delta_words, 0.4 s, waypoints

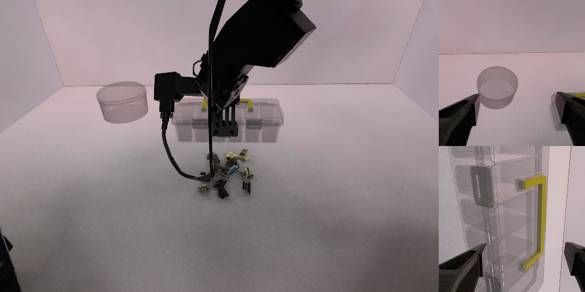R 12 230 462, 2 61 79, 3 -79 61, 69. L -254 1 373, 13 42 90, 99 -9 -10, 69. Camera 337, -1 59 81, 100 1 0

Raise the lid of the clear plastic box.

R right 1 down 21 away 21 tipaway 0 L tipaway 0
